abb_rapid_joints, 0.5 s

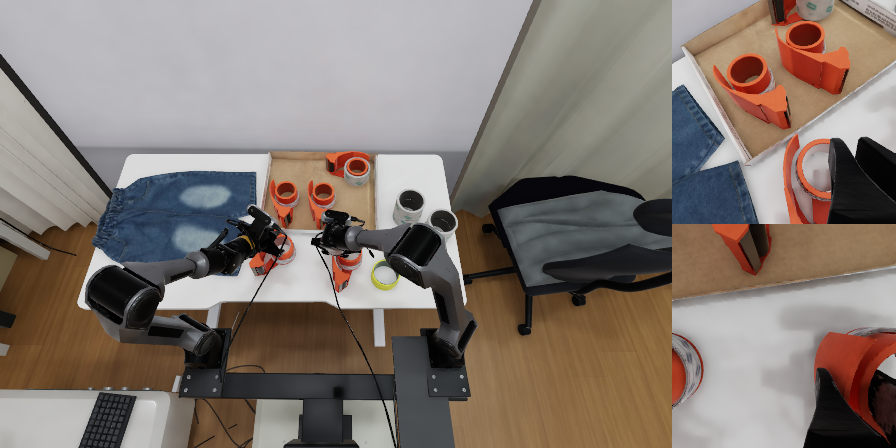R joints 53 117 -67 -26 38 83, 282 -32 84, 28 -5 -96, -18 -98 -1, 27. L joints -28 81 -23 2 -14 9, 294 146 178, 65 -38 -66, -57 -81 -10, 12. Camera -163 -19 1061, 48 -1 -88, 0 -100 1
T_ROB_R: MoveAbsJ [52.6,117.0,-67.4,-26.5,38.5,83.1], vmax, fine, tool0;
T_ROB_R: g_MoveTo 26.6;
T_ROB_L: MoveAbsJ [-27.9,80.7,-23.3,1.8,-13.8,9.1], vmax, fine, tool0;
T_ROB_L: g_MoveTo 11.8;

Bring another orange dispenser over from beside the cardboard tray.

T_ROB_R: MoveAbsJ [52.4,119.8,-65.8,-29.2,34.2,85.4], vmax, fine, tool0;
T_ROB_R: g_MoveTo 4.8;
